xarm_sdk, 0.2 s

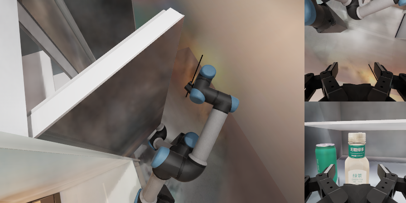R 645 -43 438, 57 82 0, 82 -57 0, 83. L 124 -487 644, 0 0 -100, 89 -46 1, 70. Camera 200 10 1546, 16 -35 -92, -91 -42 0
right.set_servo_cartesian([644.9, -43.0, 438.2, 158.3, -89.8, 77.1])
right.set_gripper_position(827)
left.set_servo_cartesian([124.2, -487.1, 644.4, 179.7, 0.0, 62.6])
left.set_gripper_position(697)

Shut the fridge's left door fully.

right.set_servo_cartesian([644.0, -44.9, 440.2, 142.4, -89.8, 92.9])
right.set_gripper_position(832)
left.set_servo_cartesian([124.1, -487.2, 644.2, 179.7, -0.1, 62.7])
left.set_gripper_position(698)
